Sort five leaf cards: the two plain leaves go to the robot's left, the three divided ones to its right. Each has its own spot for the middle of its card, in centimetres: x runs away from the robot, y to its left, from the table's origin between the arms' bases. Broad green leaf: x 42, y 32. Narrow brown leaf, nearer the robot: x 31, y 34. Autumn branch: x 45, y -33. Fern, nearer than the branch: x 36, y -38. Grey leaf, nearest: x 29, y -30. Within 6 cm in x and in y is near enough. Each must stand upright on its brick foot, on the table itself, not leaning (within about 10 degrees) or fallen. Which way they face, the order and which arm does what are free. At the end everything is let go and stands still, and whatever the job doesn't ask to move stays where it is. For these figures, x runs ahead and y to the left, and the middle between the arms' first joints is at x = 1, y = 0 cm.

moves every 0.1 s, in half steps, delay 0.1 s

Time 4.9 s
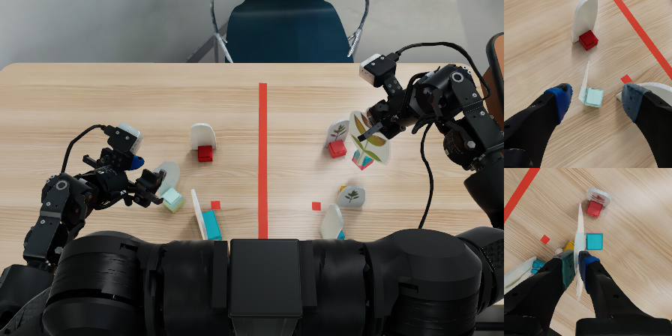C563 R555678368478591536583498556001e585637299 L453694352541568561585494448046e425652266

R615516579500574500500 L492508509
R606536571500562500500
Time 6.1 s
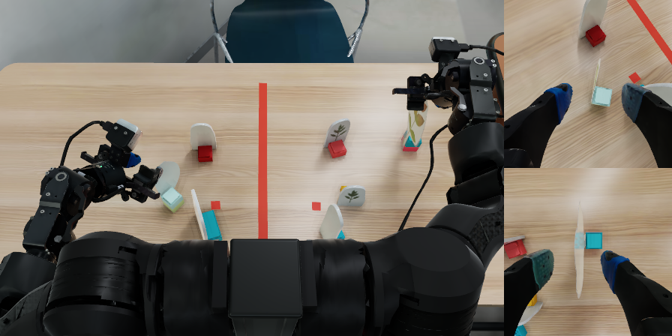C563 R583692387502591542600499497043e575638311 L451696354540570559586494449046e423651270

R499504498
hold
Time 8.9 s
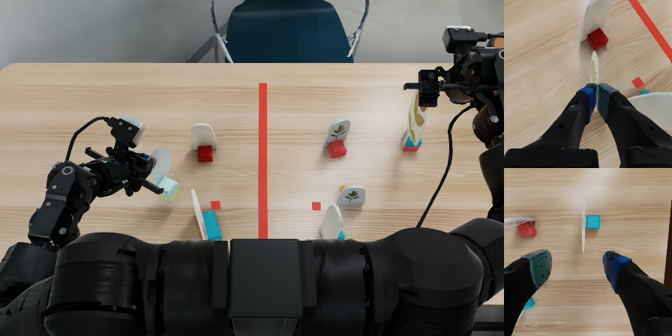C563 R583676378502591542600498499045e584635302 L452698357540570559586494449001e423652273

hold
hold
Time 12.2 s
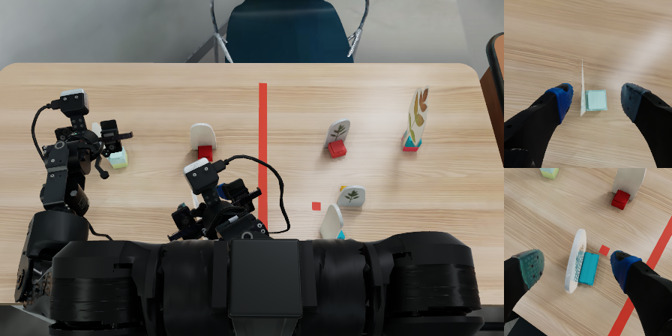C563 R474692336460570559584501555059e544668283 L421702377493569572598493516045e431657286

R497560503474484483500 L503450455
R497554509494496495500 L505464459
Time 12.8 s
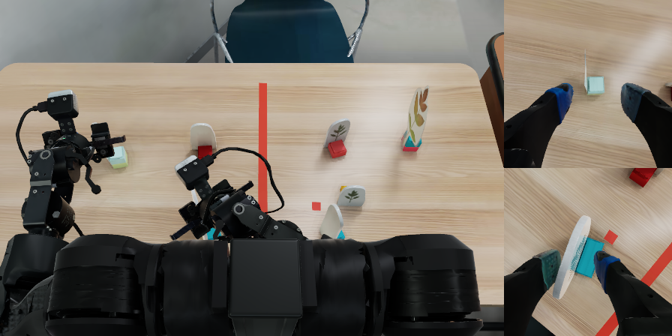C563 R473704336463582543578503563024e541668288 L421693369493569572599494516045e427655277

R499498502502500499480
R498500501502500499487
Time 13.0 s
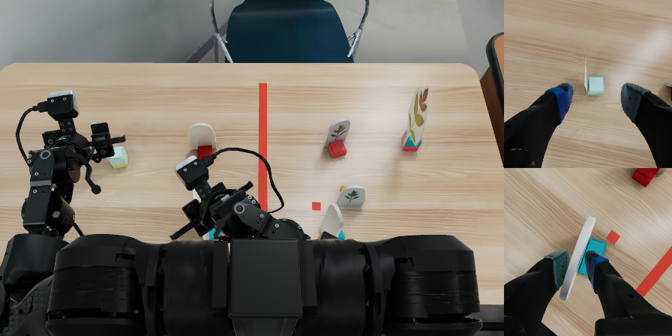C563 R473704336462582543578503563010e541667289 L421693369493569572599494516045e427655277

R498500499502500499494
R498498499500498500495
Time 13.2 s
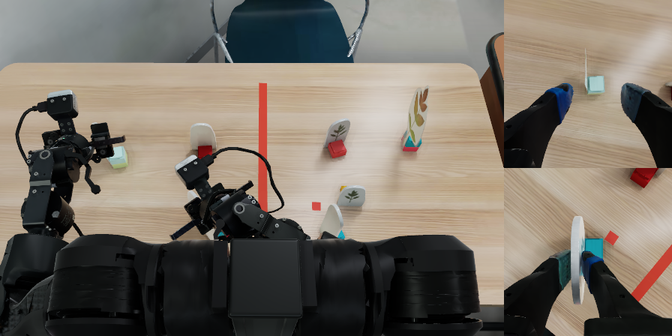C563 R473703336462582544578502563006e541667289 L421693369493569572599494516045e427655277

R498482499500500500495
R500468500
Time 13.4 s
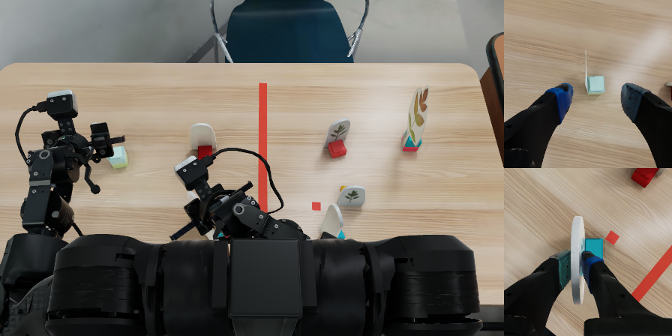C563 R473703336463582543578502563006e541667289 L421693369493569572599494516045e427655277

R499450502
R497440503
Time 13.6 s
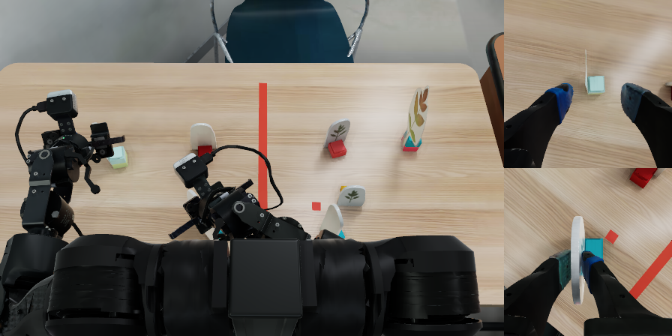C563 R473700336463582543578502563006e541667291 L421693369493569572599494516045e427655277

R495458504
R494480502
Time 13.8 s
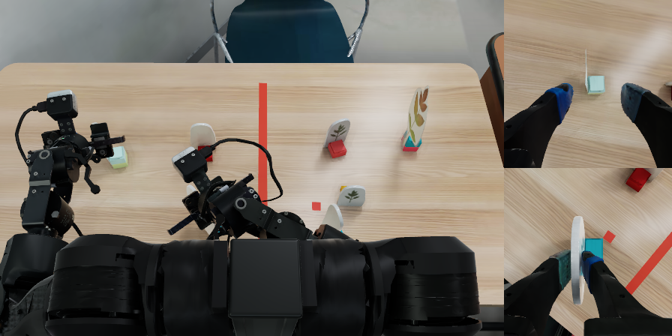C563 R473695336463582543578502563006e541667292 L421693369493569572599494516045e427655277

hold
hold
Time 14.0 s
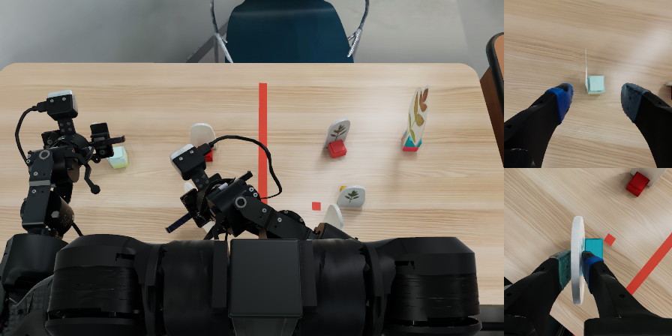C563 R473694336462582544578502563006e541666292 L421693369493569572599494516045e427655277

hold
R531490506 L532494503501512502530
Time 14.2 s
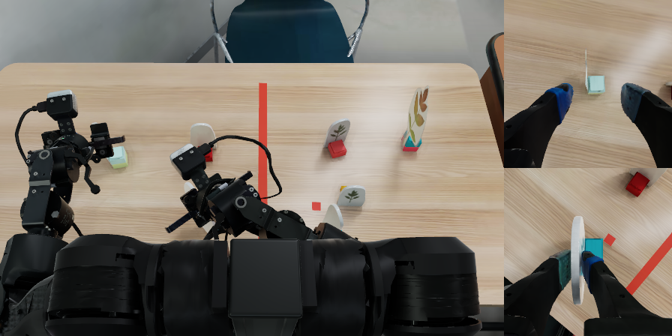C563 R473694336462582544578502563006e541666293 L421693369493569572599494516045e427655277

R560480512 L567488507501524504530
R599470531 L604494519502550506517
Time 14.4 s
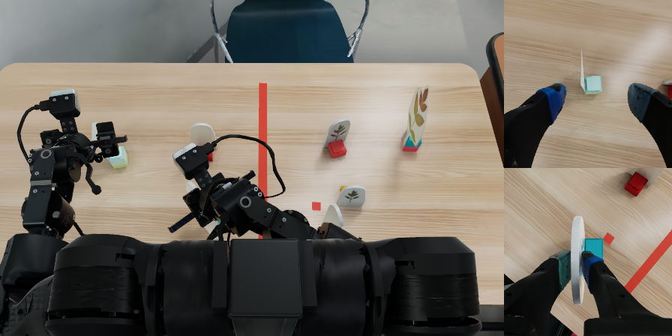C563 R476692336462582543578502563006e544666293 L424692369495569572599494512064e427655277

R617460543500502500495 L626502530502568508500
R630452558504514499495 L624508539505574509500
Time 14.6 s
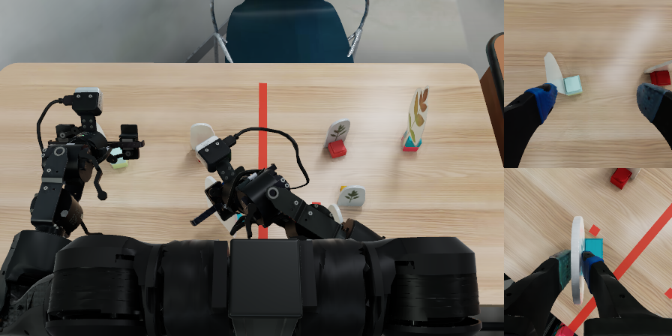C563 R486690339462582542577503563006e551665293 L435692371508570571600497492074e427655279

R627448563504524501495 L617518543505574509500
R626446559502530501495 L611528544505570509500
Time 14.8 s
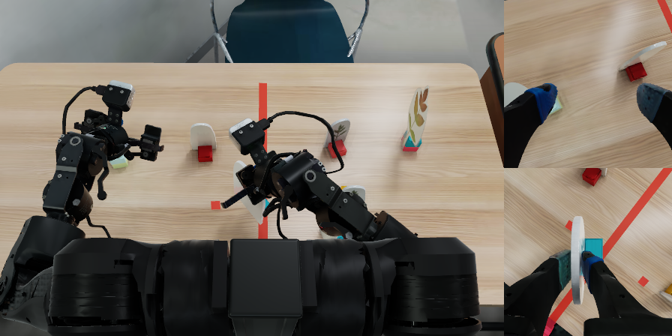C563 R499685344465582545581503558006e559663293 L448694374524569568594501465074e428655285

R627442556502534499495 L612530546505566509500
R630444545504538499495e573452499 L594528537502548506500
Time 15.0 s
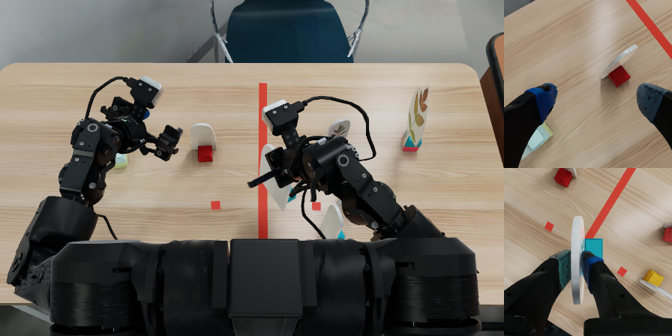C563 R511680350470582548587503549006e566660293 L459697378538569561582505443074e432655293

R636450537504540499495e578446489 L574522530501530504500
R644472520503540497495 L536512516501514502500
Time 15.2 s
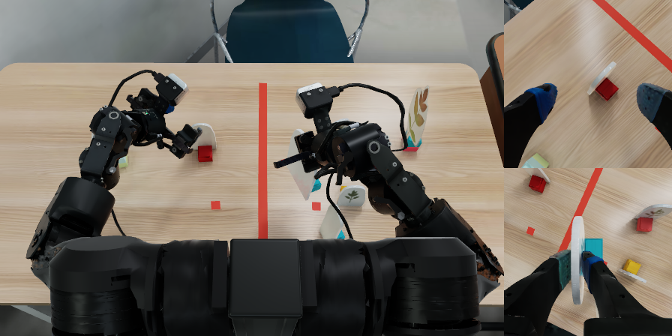C563 R524675353476582552593503538006e573656292 L468700381546570555573507432074e436655299

R646490507502542499495 L514502506
R641526483498542499495 L501498504e488486508
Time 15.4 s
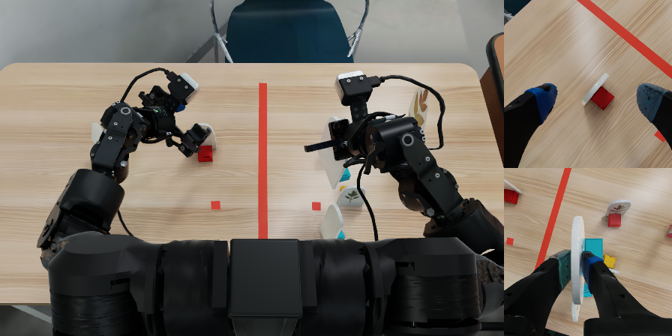C563 R538672356484581556597502524006e579651288 L471701382548570553570506429074e438654302

R639542478499542498495 L501498504e486484508
R628570467496538499495 L497498505
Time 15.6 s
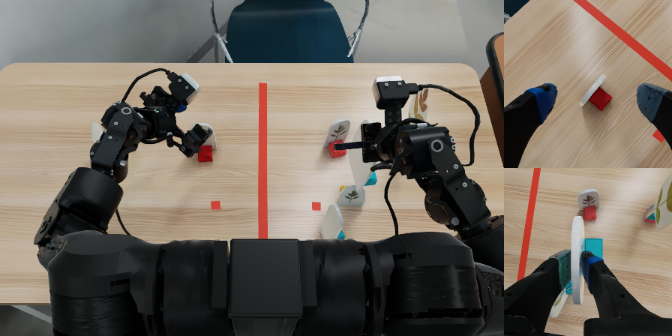C563 R552675355492581559599503510006e583649279 L472701382549570553569506428074e437654302

R623582464498536499495
R597596463496530501495
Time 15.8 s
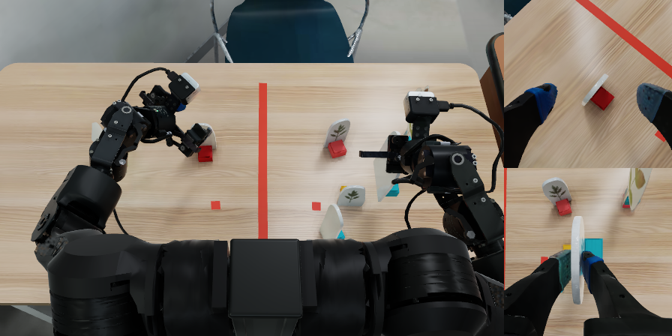C563 R565681352500580559600502497006e584647271 L472701382548570553569507428074e437653303

R574602468496526501495
R542588479496516501495 Le487486506
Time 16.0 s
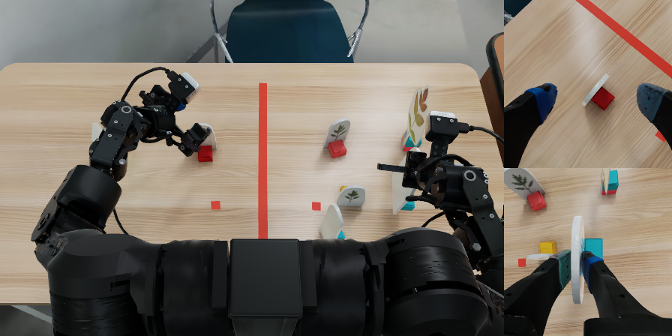C563 R573690349506581559599502487006e582648265 L472701383548570553569507428074e436653303

R519568488496508501495 Le485484506
R503544495 L496502499
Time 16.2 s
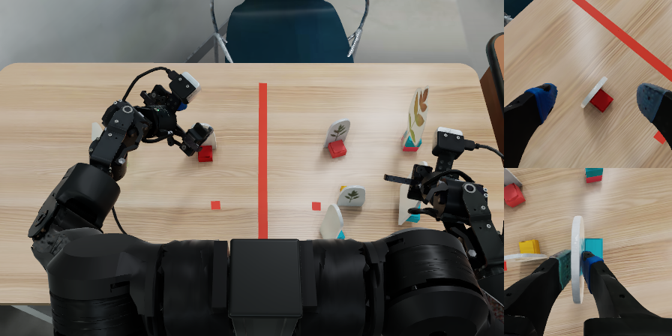C563 R578699348509581557598502482006e580650264 L472700383549570553569507428074e436652303

R500526500
R499512502502500499540
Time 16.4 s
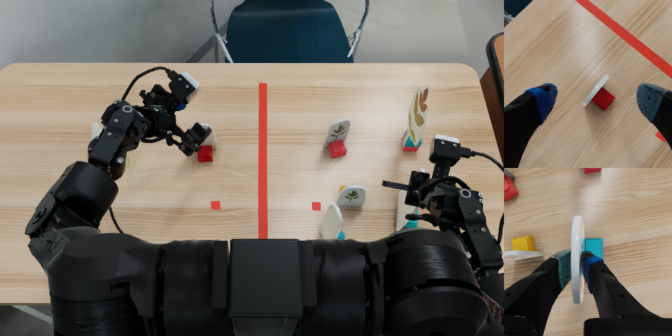C563 R578702347509582557598502481006e579651264 L472700383548570553569507428074e435651304

R498506501500500500540
R498502499501500502531
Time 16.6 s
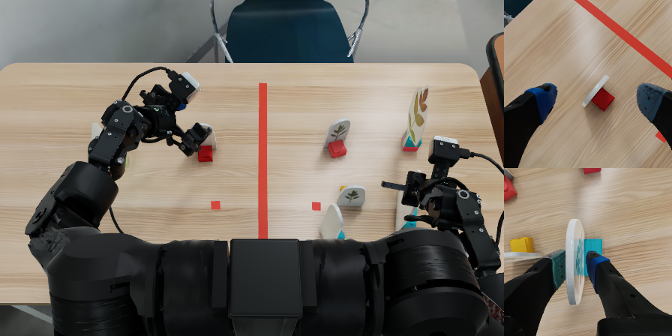C563 R578703347509582557598502481025e579652264 L472701383548570553569507428074e435651304

R500502500501500502511
hold
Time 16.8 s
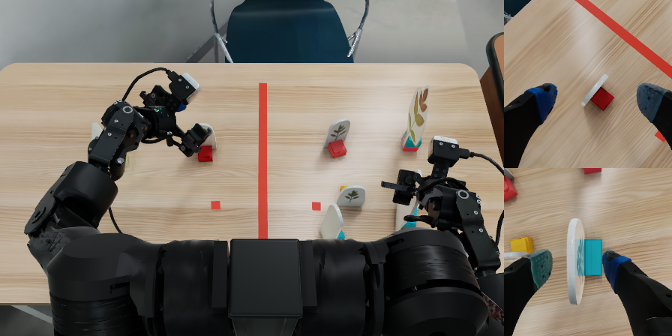C563 R578703347509581557598502481045e579652264 L472701383548570553569507428074e435651304

hold
hold
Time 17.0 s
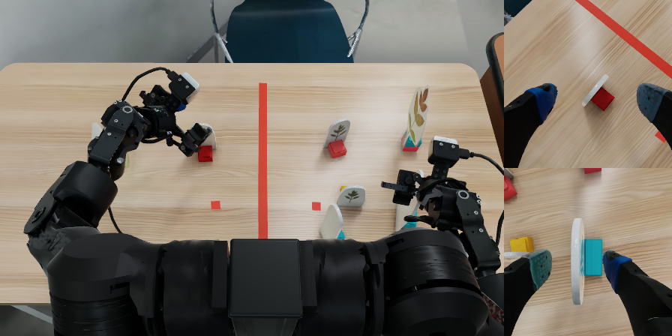C563 R578703347509582557598502481045e579652264 L472701383548570553569507428074e435651304

hold
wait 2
R499478496 L505526511500500500486
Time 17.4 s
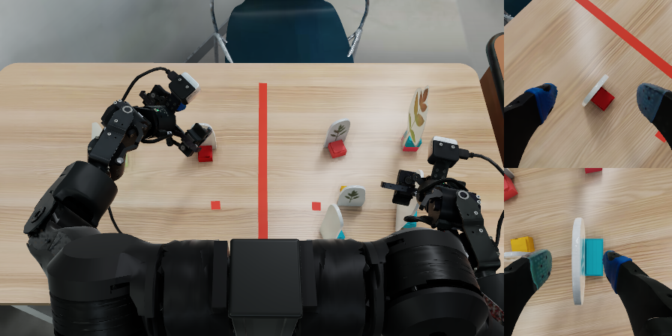C563 R578704347509582557598503481045e579652264 L472701383548570553569507428074e435651304

R498454494 L510550520500500500486
R500436479 L513562509496500501491
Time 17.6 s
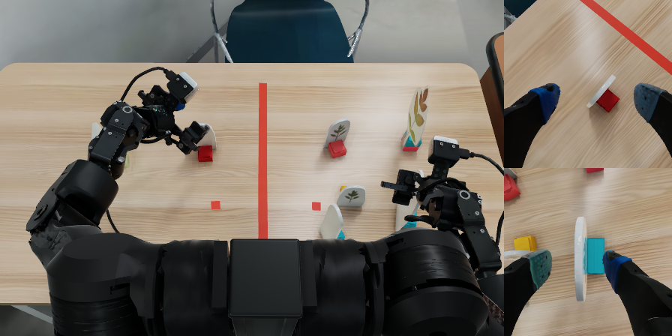C563 R577701347508582557598504481045e579651263 L471703385548569555570508429065e436651305

R500430465 L508558500
R495450456 L501536498498500501472
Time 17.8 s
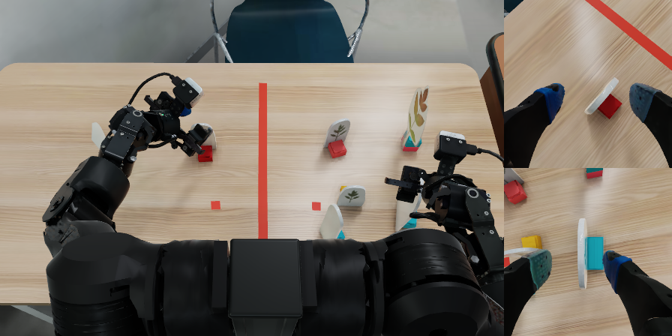C563 R577695344508581557598504481045e580648260 L472709386548569554570507429060e440652308

R494466460 L503514497498500501473
R496484474 L504500501500502500474
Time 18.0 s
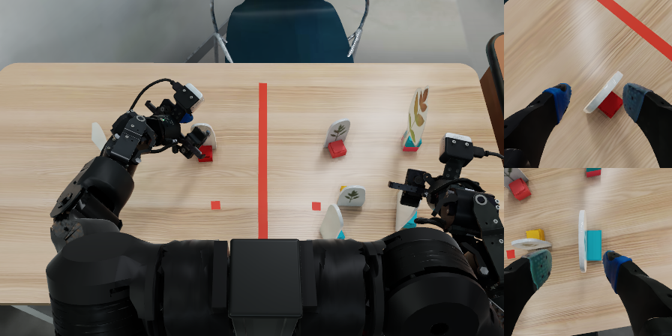C563 R577690340508581558598503481045e581646256 L472712385547570554570507429041e442652309

R500494492 L506500500500502500487
L508502498500502500482
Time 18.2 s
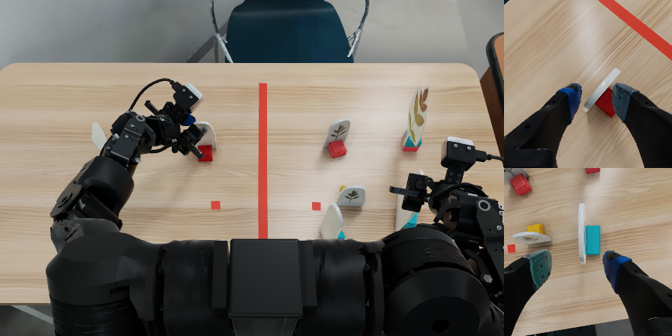C563 R576689338509581558598503482045e581644254 L472712386547570554570507429026e442652309

L508502498500502500487e495492506
L505502496498502501482e493490506
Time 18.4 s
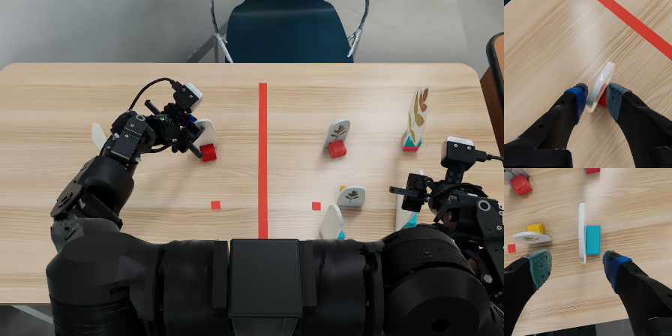C563 R576689338509581558598503482045e581644254 L472712385548570554570507429015e442652309

L500498500501502502488
L494498502500498500495
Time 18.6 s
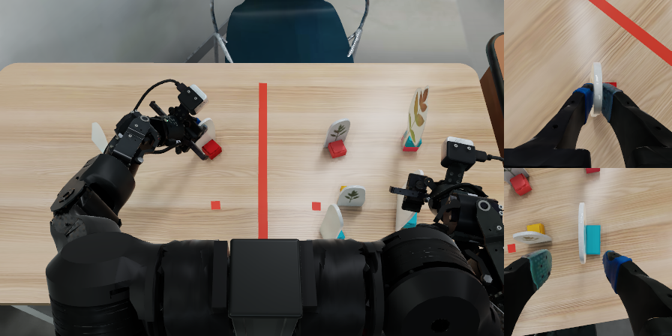C563 R576689338509581557598503481045e581644254 L474712385548570553569507428005e442651309

L498502499500498500495
L498486501500500500495
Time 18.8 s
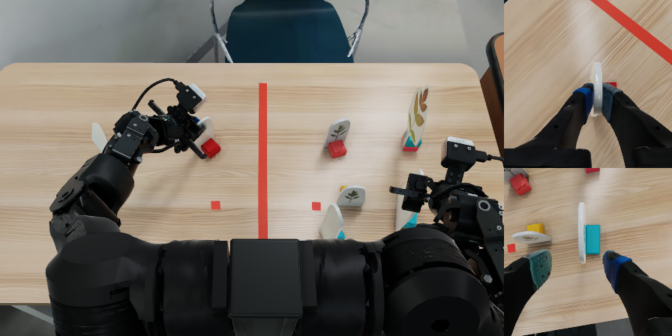C563 R576689338509582557598503481045e581644254 L473712385548570553569507428005e442651309

L499468498
L502452499
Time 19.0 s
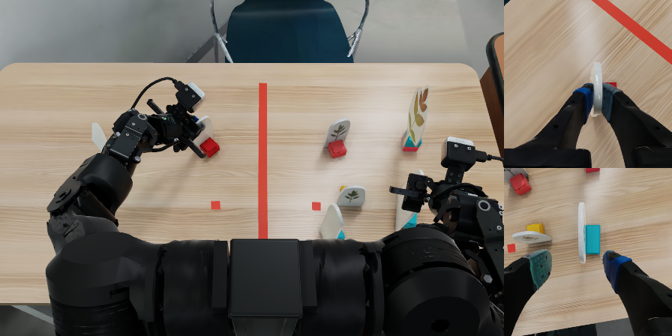C563 R576689338509582557598503481045e581644254 L473710385547570553569507428005e440650309

L506440500
L506462500
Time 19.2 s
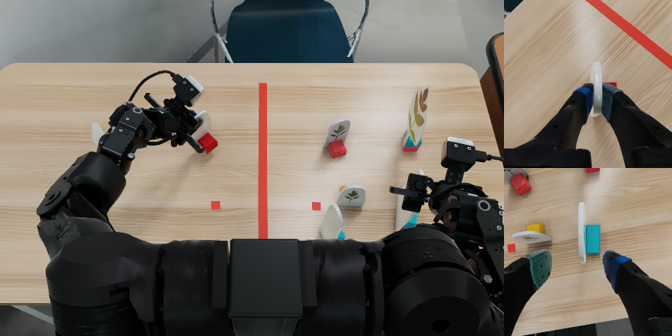C563 R576689338509582557598503481045e581644254 L472705386547570553569508428005e438649308

L506486498
L503502497
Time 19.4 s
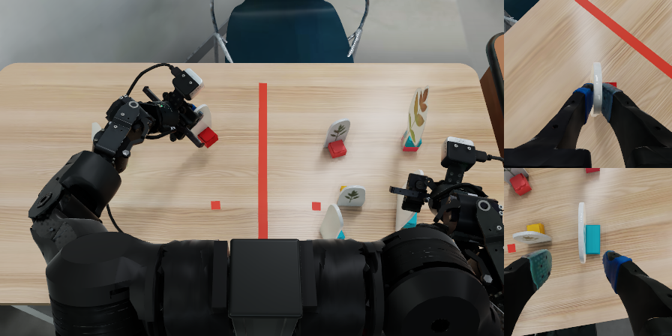C563 R576689338509582557598503481045e581644254 L473701386548570554569508428005e436649307

hold
L501504498
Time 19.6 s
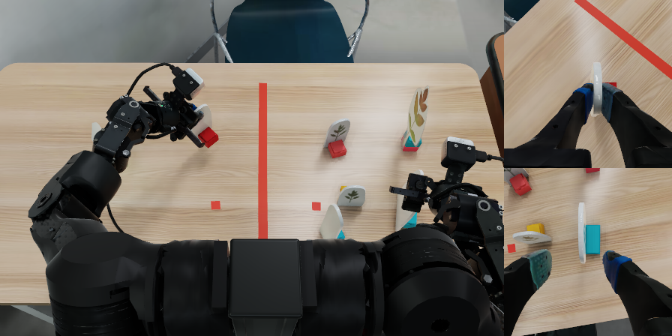C563 R576689338509582557598503481045e581644254 L473701386548570554569508428005e436649307

hold
hold
hold
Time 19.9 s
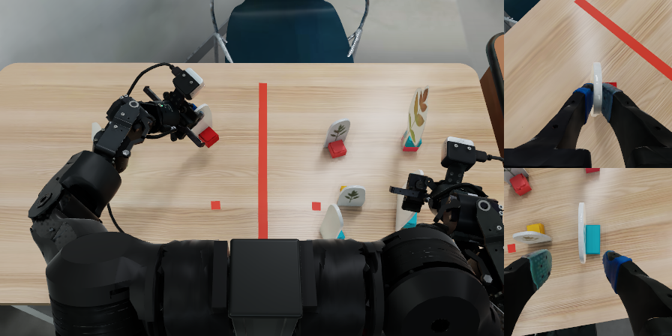C563 R576689338509582557598503481045e581644254 L473701386548569554569508428005e436649307

hold
hold
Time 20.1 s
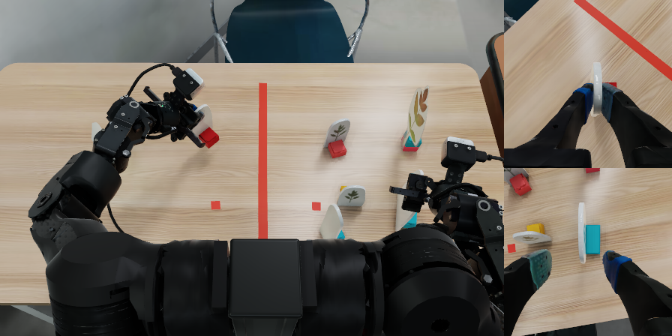C563 R576689338509581557598503481045e581644254 L473701386548570554569508428005e436649307

hold
L528494496500488500495
L558490493500476500495
L606488483501458496495
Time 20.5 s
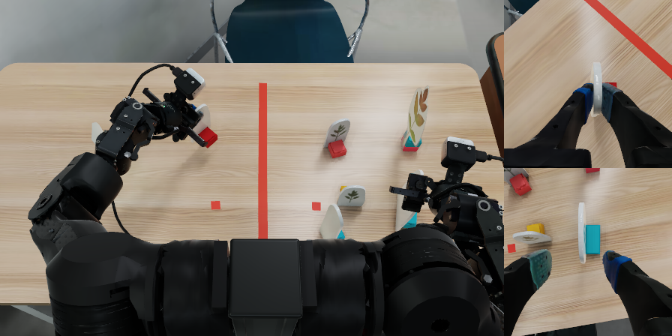C563 R576689338509581557598503481045e581644254 L474702386542571557575509434005e437650306

L632490482501442496495
L637512478500444494495
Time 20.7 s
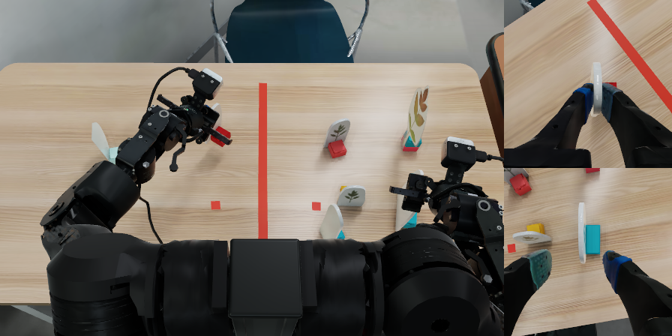C563 R576689338509581557598503481045e581644254 L483701385530570565586509450005e442654305

L620532483501448496495
L569554486498464499495
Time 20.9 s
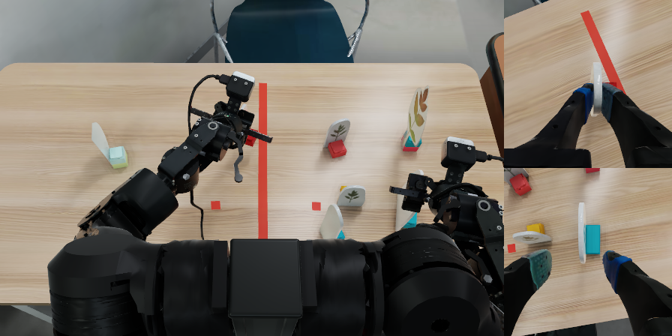C563 R576689338509581557598503481045e581644254 L496701384518569570595507469005e453658306

L533558490498480501495
L498546499499490502495
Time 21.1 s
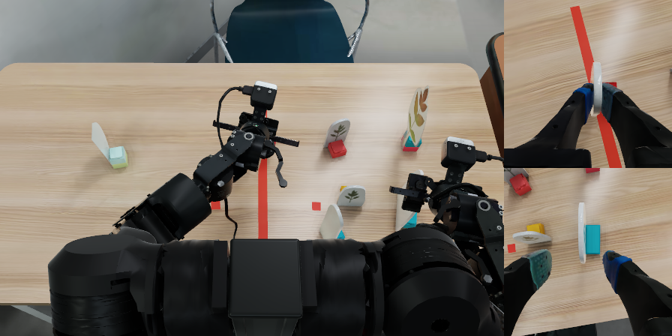C563 R576689338509581557598503481045e581644254 L504706383512569572597506478005e462660306

L495530497
L504512499500500500540
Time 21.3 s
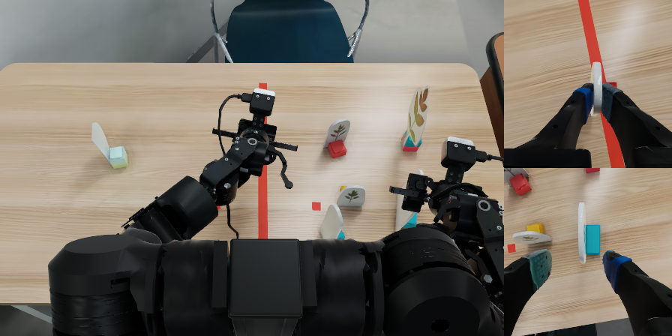C563 R576689338509581557598503481045e581644254 L502711383508569572598508482005e464660305

L506506498500500500540
L506502498499500498531
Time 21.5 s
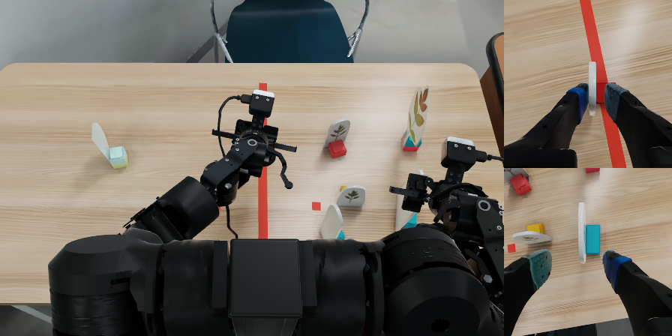C563 R576689338509581557598503481045e581644254 L502712383508569572598508482024e465660305

L506500498499500498511
L504500499
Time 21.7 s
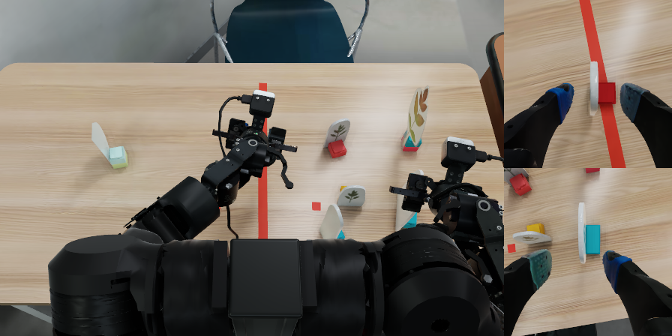C563 R576689338509581557598503481045e581644254 L502712383508569572598508482044e465660305

L506500498
L504500499
